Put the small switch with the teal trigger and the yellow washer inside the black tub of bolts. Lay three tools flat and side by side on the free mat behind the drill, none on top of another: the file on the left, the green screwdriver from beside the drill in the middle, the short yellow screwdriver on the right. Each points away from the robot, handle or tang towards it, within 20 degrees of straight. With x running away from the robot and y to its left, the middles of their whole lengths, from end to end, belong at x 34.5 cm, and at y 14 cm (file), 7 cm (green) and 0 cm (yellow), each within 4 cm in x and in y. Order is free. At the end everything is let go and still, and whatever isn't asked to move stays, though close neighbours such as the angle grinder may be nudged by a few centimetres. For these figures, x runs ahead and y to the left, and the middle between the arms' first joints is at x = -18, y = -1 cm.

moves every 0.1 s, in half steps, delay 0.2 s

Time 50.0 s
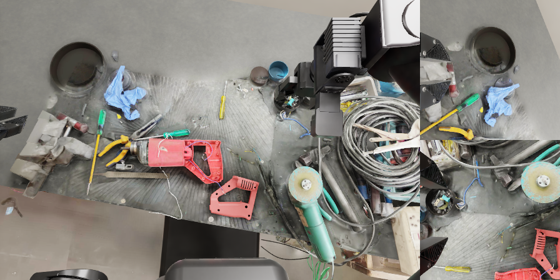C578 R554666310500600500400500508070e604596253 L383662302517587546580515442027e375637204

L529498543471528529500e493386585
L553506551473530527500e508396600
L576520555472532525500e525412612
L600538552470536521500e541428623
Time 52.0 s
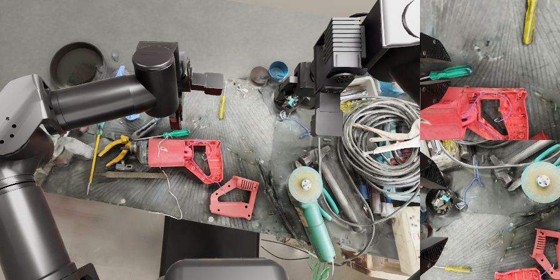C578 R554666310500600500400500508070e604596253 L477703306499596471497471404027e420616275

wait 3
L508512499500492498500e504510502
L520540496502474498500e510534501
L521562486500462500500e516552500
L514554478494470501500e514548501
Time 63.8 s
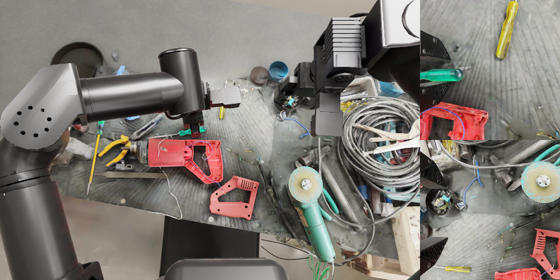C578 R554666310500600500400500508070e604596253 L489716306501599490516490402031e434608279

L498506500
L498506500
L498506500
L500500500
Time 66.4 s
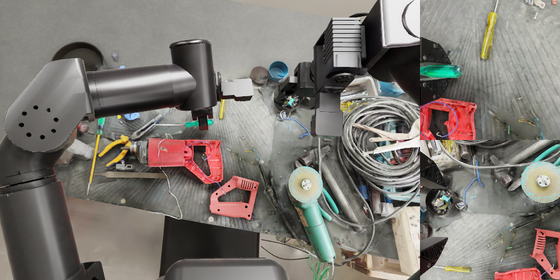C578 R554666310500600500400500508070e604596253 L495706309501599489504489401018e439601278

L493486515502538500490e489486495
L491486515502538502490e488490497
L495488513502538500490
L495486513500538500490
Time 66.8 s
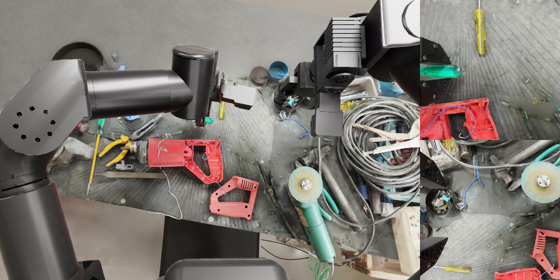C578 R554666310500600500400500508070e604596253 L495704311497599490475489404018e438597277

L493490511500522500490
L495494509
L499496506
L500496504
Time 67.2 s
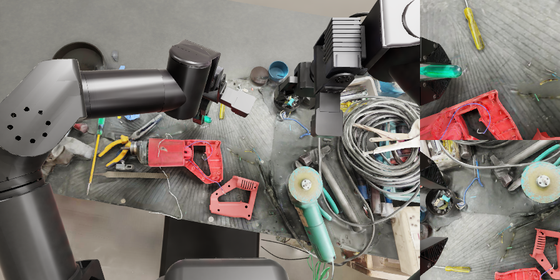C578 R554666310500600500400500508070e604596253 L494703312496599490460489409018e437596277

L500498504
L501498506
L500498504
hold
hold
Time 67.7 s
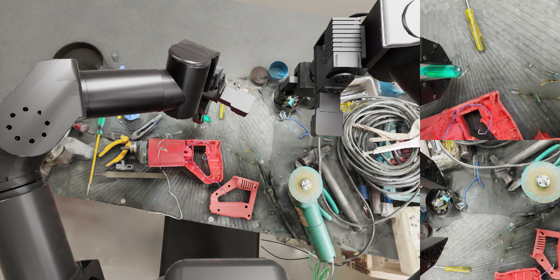C578 R554666310500600500400500508070e604596253 L494702312496599490459489409018e437596277

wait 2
L498502502502516500490
L498504504500530500490
L494506503498534502490
L495506507500536502490
L496508504500536500490
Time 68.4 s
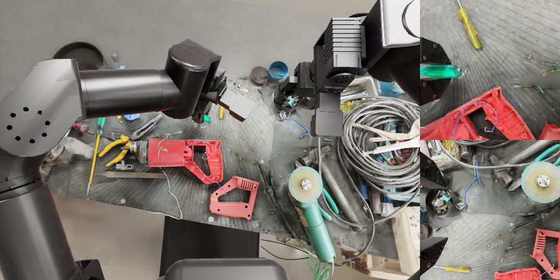C578 R554666310500600500400500508070e604596253 L494703313494599491444489418018e436596277

L496508504500536500490e488518503
L494510505500534500490e486522503
L500512500498534498490
L498512502498534498490
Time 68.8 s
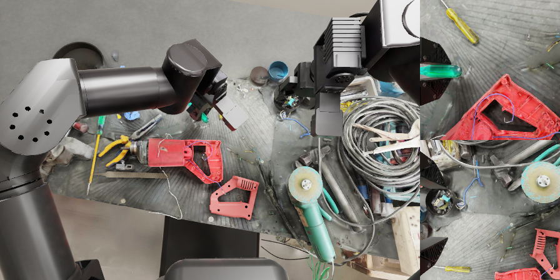C578 R554666310500600500400500508070e604596253 L493704314492599494425490434018e436597277

L496512504500534500490
L494514505500536500490
L496514504498536500490
L496514504498534500490e503526506
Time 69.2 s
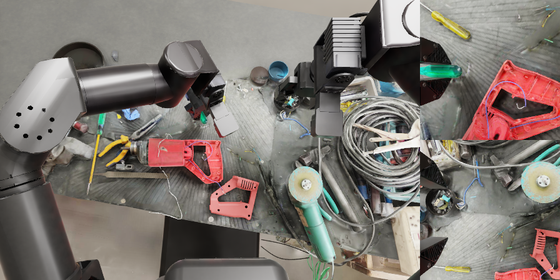C578 R554666310500600500400500508070e604596253 L493706315491600496409490460018e435600278

L498514504500536500490e503528506
L502514502498536498490
L500514502498534500490
L502514504500534500490
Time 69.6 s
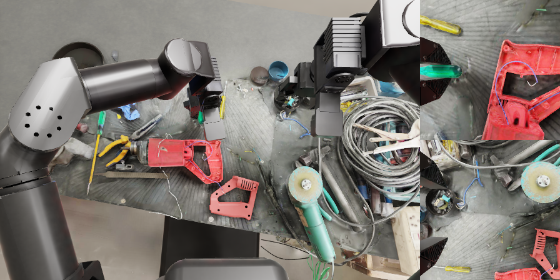C578 R554666310500600500400500508070e604596253 L492708316490599498402490486018e437604278

L502514504500536500490
L500522502500520500490e504530504
L502530498e496534502
L503534494
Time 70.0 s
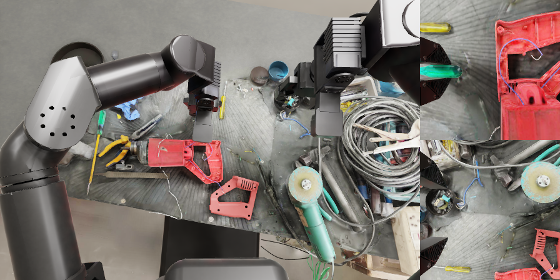C578 R554666310500600500400500508070e604596253 L492711317489599502401489508018e439607279

L500524496
L502512498498500498514
L502506498498500500514
L500502500500500500512
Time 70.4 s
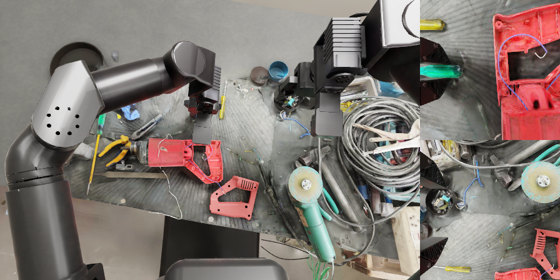C578 R554666310500600500400500508070e604596253 L492715316490599500401490508019e439611279

L502502498500500500505
hold
hold
hold
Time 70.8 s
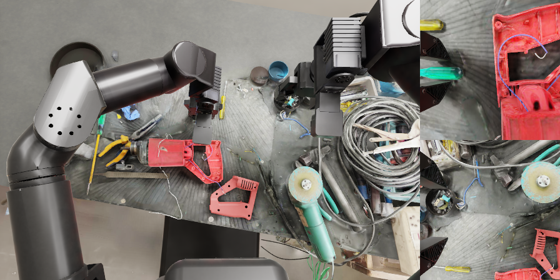C578 R554666310500600500400500508070e604596253 L493715316489599500401489508031e438610279

L500470500
L500438500
L481432492500516498495e459470492
L462448478500532496495e447474489
L449460469498538496500
L451456469500538496500
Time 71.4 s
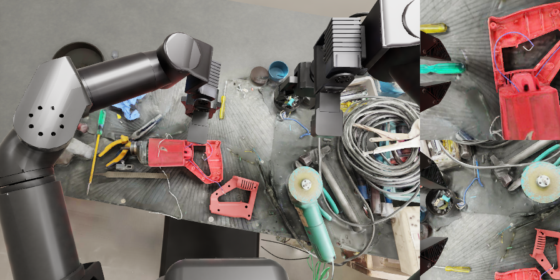C578 R554666310500600500400500508070e604596253 L489705313490599500402490519028e433605278

L451454473500538496500
L451456471498538496500
L453458473500538498500
L453458471500538496500
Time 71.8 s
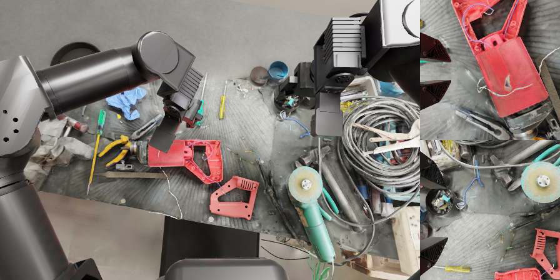C578 R554666310500600500400500508070e604596253 L478697306492600501412493547027e423601275

L453456469500538496500
L453456471500538496500
L455456470498538496500
L455458470498538496500
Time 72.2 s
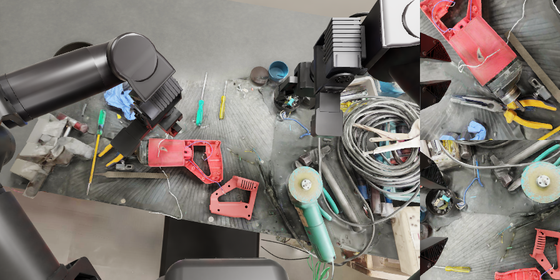C578 R554666310500600500400500508070e604596253 L468690299494600502429495570027e414598271

L474476483500522498500
L495492494
hold
hold
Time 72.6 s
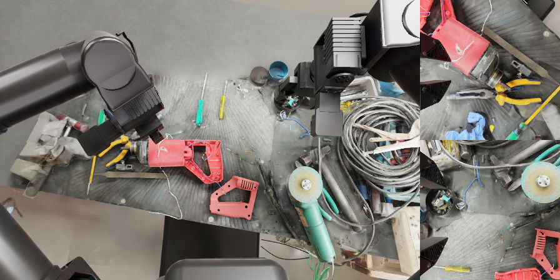C578 R554666310500600500400500508070e604596253 L462684295495600502442496581027e409598268

hold
L496502502e496500498
L488506505504500502500e496494496
L477514510507498505500e493486493
L465518514509500509500e493480491
L454522519511502511500e493474487
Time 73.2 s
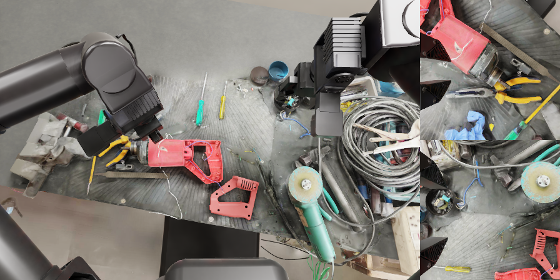C578 R554666310500600500400500508070e604596253 L461686296495600503442494581027e408597267

L446524522513502511500e490466483
L436522525515504513500e488462479
L430520525515508513500e487460475
L428518521513512509500e485458471
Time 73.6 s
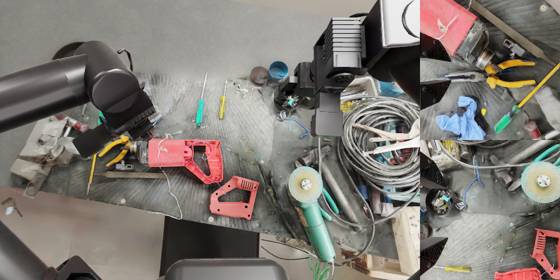C578 R554666310500600500400500508070e604596253 L450692301487598513444482581027e406591264

L427516515511514507500e482456466
L428514507509518507500e482458464
L433512497505520506500e482458460
L442512482498522502500e479460456
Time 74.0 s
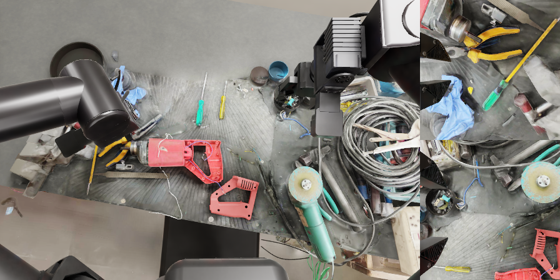C578 R554666310500600500400500508070e604596253 L436696305484596523454472585027e403583258

L449510469496526498500e479462452
L457512452492526497500e477464448
L463510437488526497500e479470450
L475510428483526496500e481474452
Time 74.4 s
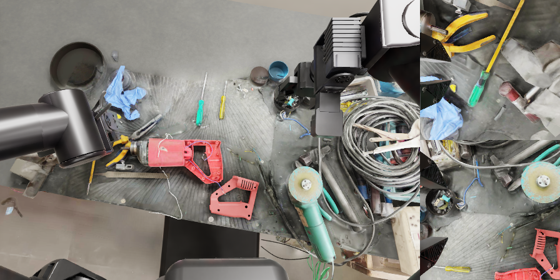C578 R554666310500600500400500508070e604596253 L426700299489597522471476593027e399576249

L482510421483524496500e481478454
L488508419483524494500e481482456
L496506418481522494500e484484457
L497504428483518496500e486488465
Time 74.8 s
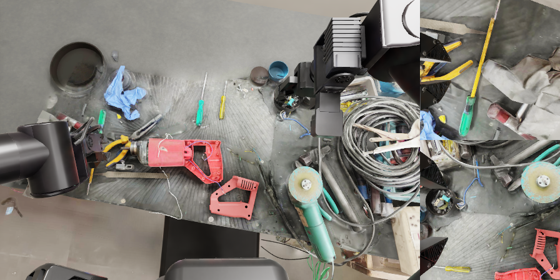C578 R554666310500600500400500508070e604596253 L423703283496599511489489599027e396572241

L502502441487514495500e489492471
L501500454489510495500e492494477
L501500474494506497500e494496484
L499500490e497498494
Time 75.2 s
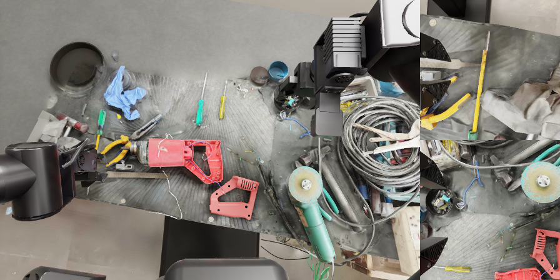C578 R554666310500600500400500508070e604596253 L423703271499600502499498600027e394570235

hold
hold
hold
hold
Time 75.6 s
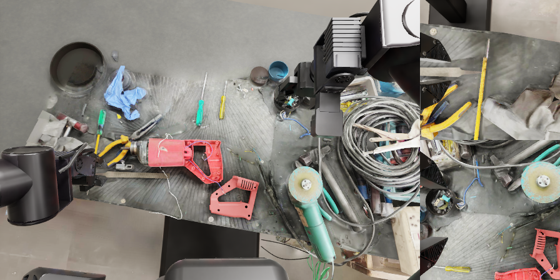C578 R554666310500600500400500508070e604596253 L423703269500600500501500600027e392572235

L500520502e493518515
L498562500e480556536
L497574492e474570541
L502548484e484544524
L503516492
hold
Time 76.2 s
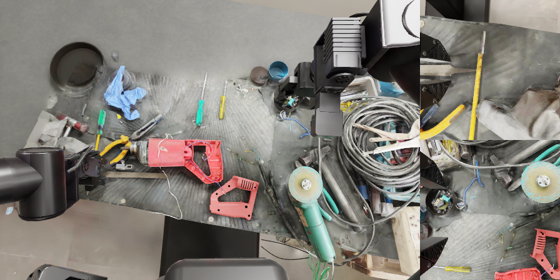C578 R554666310500600500400500508070e604596253 L422714268500600500501500600027e390578239

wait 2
L498502502
L498506502
L498506502
L500504500
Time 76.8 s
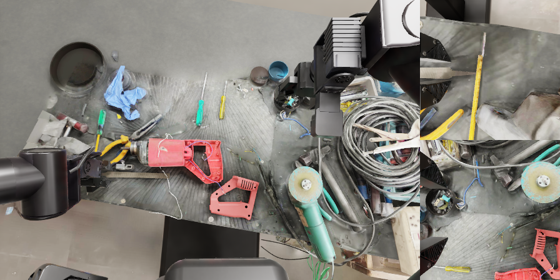C578 R554666310500600500400500508070e604596253 L422714269500600500501500600027e390580240

L500506500
L500506500
L500506498
L500504498
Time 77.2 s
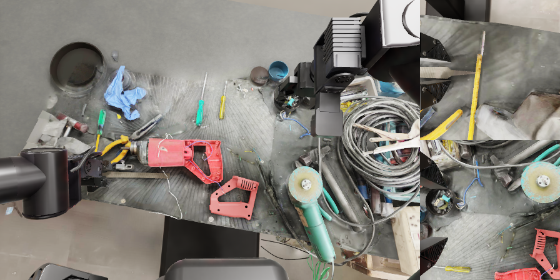C578 R554666310500600500400500508070e604596253 L422715269500600500501500600027e389580240

L500504498
L500504498
L500504496
L500504498
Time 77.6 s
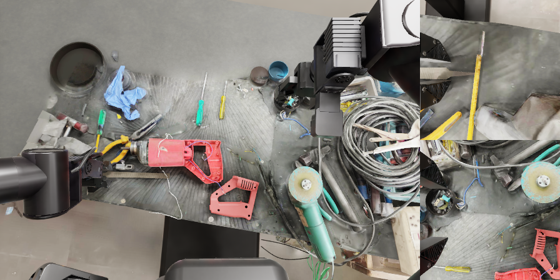C578 R554666310500600500400500508070e604596253 L422716268500600500501500600027e389581241

L500504496
L500504498
L500500500
hold
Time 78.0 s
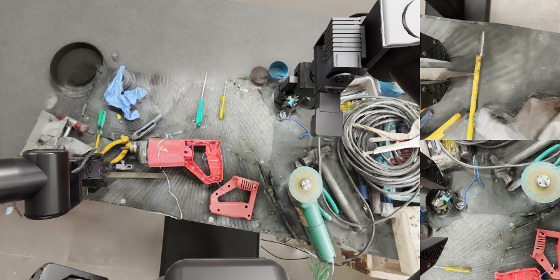C578 R554666310500600500400500508070e604596253 L422717268500600500501500600027e389581241

L500498500
hold
L500498500500500500479
L500500498500500500479
L500500498500500500485
L500500498500500500488
L500500498500500500488
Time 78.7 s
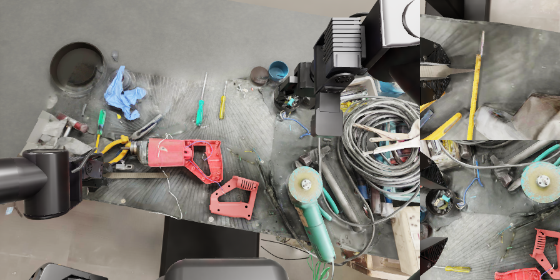C578 R554666310500600500400500508070e604596253 L422716268500600500501500600018e389581241

L500500498500500500488
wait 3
L504500500
L508498499
L506482499499500510490
L502466502500500520490
L493474509501504514490
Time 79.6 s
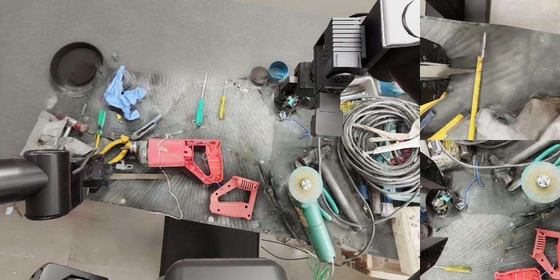C578 R554666310500600500400500508070e604596253 L422715267497600499499501600018e390580242

L482490506
L470498503
L470496505
L470496505
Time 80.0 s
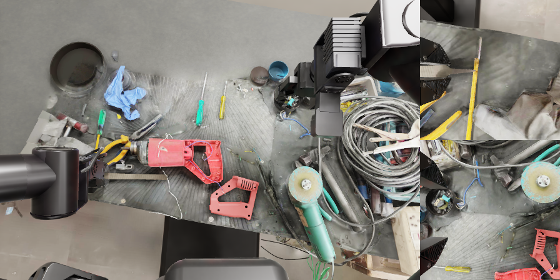C578 R554666310500600500400500508070e604596253 L419712267491600499502501600018e392578242

L468496505
L479496506
L486452505501498490490
L489406507502500480490
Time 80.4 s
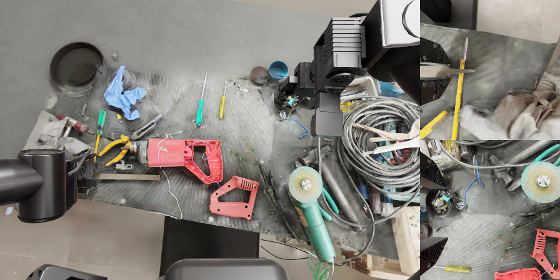C578 R554666310500600500400500508070e604596253 L414712267491600499501501600018e391574235

L484388520507498487490
L484394524508496499490
L524414540506482501490
L554430557504468502490
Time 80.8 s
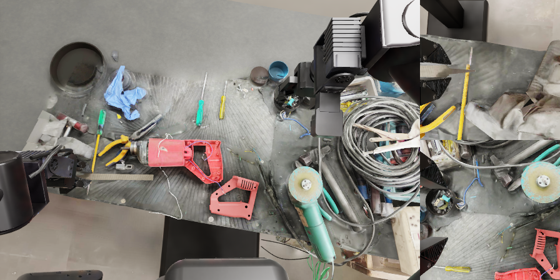C578 R554666310500600500400500508070e604596253 L413694267501600498501502600018e393565222

L543460546504484502490
L514488521
hold
hold
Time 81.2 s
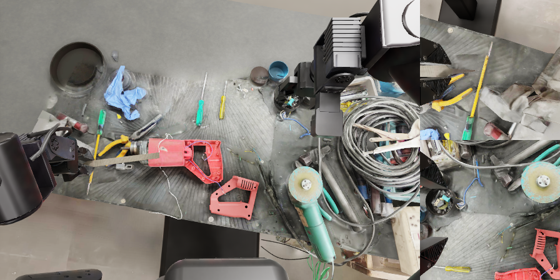C578 R554666310500600500400500508070e604596253 L420685273500600499487501599018e396561221

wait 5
L501500506502498500490e500500502
L500500518504494500490e505500512
L500500536506488501490e510500523
L498500555508482503490e516500537
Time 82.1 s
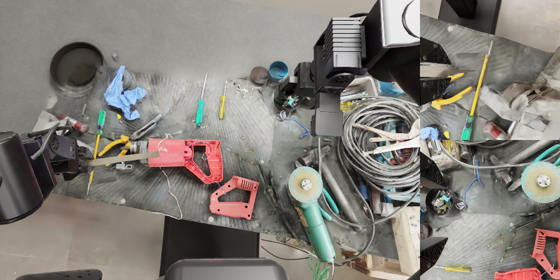C578 R554666310500600500400500508070e604596253 L420685275500600501485499599018e397561223

L501502568510480503490e521502548
L506506578512476503490e524506558
L513510585514472503490e529510565
L521514586514472503490e532516573
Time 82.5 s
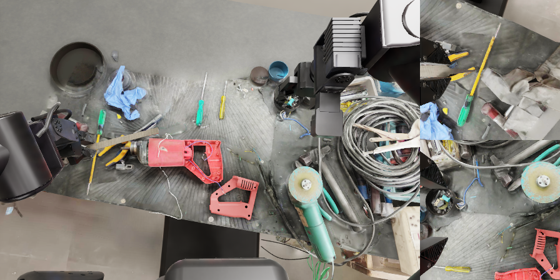C578 R554666310500600500400500508070e604596253 L420685289498600509469490595018e400561232

L531518585512470501490e536524577
L544526578508468499490e538532581
L555532571506470499490e539542583
L570540557504470498490e538550581
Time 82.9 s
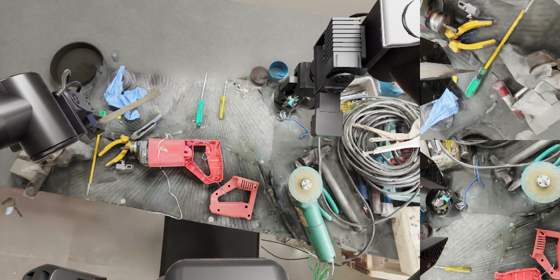C578 R554666310500600500400500508070e604596253 L426687307494598518447481583018e407566246

L580544540499470494490e540556574
L587548525493472493490e539560570
L592550511491472493490e539564564
L594550498489474493490e536566557
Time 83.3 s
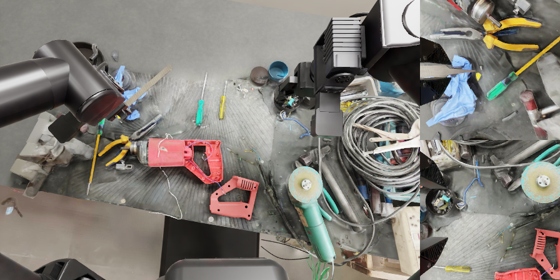C578 R554666310500600500400500508070e604596253 L441694316493598518429482569018e415575260

L591546487485478491490e531566547
L584540479483480490490e528562539
L574532478485484491490e523554530
L560526480487488493490e518544522
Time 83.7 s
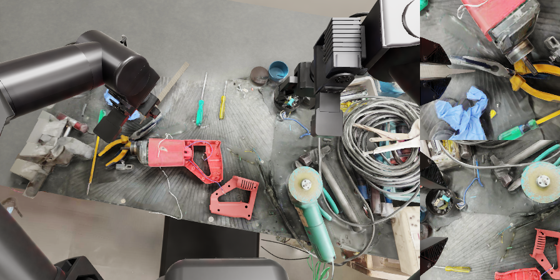C578 R554666310500600500400500508070e604596253 L460702315496600507417493556018e421587270

L548518481489490493490e514534517
L527512489494494497490e509522509
L510506497e504510504
hold
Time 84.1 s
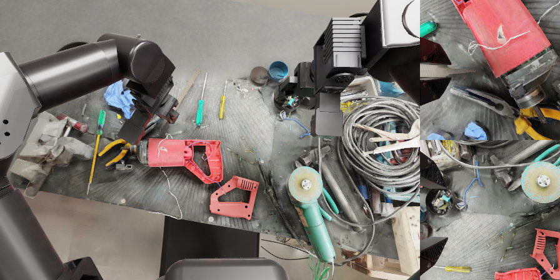C578 R554666310500600500400500508070e604596253 L469706312500600500413500550018e424594273

hold
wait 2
L506502503500488500490
L511506509500474500490
L509512511500470500490
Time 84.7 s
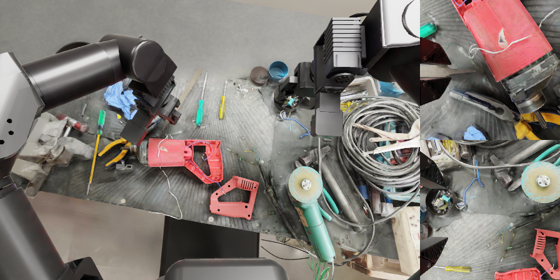C578 R554666310500600500400500508070e604596253 L470706312500600500412500547018e424595274

L507514511500470500490
L509516509500470502490
L509516509500470502490
L511518507498470500490
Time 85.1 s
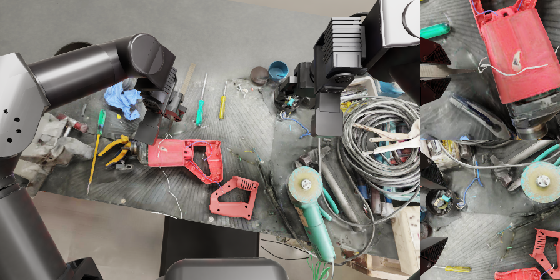C578 R554666310500600500400500508070e604596253 L473708314500600500403500526018e425596274

L509518507498470500490
L503524506500484502490
L498530500
L498534498
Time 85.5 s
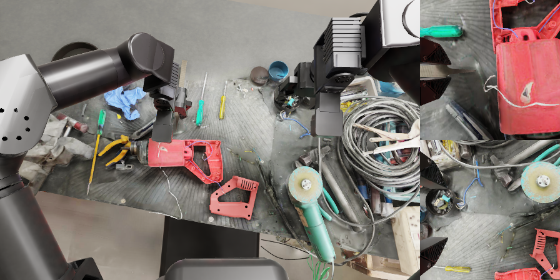C578 R554666310500600500400500508070e604596253 L475711316500600500400500508018e426598275

L498526498
L498512498500500500514
L498504500500500500512
L498502502500500500510
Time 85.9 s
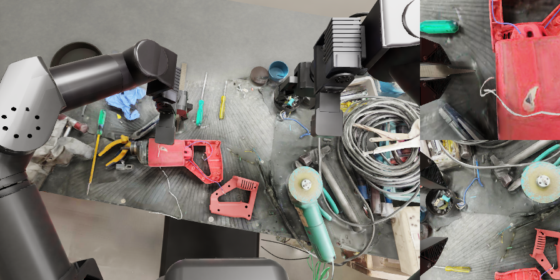C578 R554666310500600500400500508070e604596253 L475716316500600500400500508019e427600276

hold
hold
hold
hold
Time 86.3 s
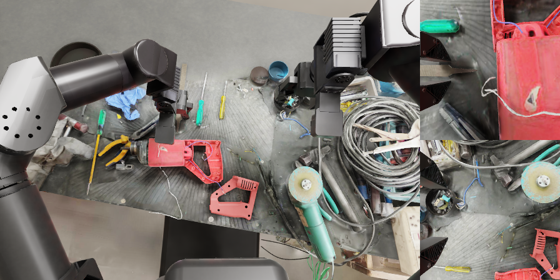C578 R554666310500600500400500508070e604596253 L475716316500600500400500508029e426599276

L500468498
L500436498
L482408504502500500531
L462398506502498500531
L448412499502498498533
L439432492504498498518
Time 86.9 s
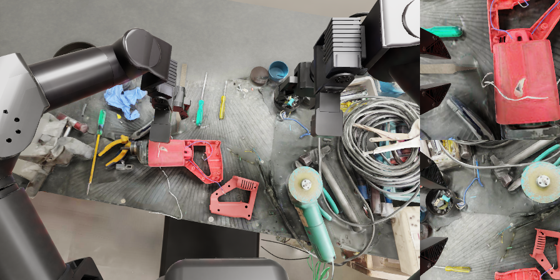C578 R554666310500600500400500508070e604596253 L472701314499600498400499508052e422593272

L434442485502498500510
L436442482
L438440484
L438440482
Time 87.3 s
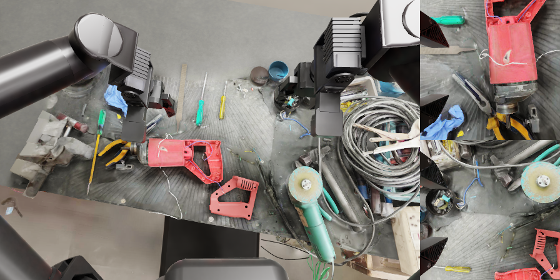C578 R554666310500600500400500508070e604596253 L460689311499600499400499508069e412586265

L463462492
L488486501
hold
hold
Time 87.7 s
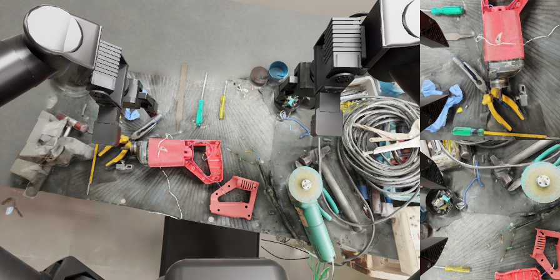C578 R554666310500600500400500508070e604596253 L452682309500600500400500508069e405583259

hold
hold
hold
hold
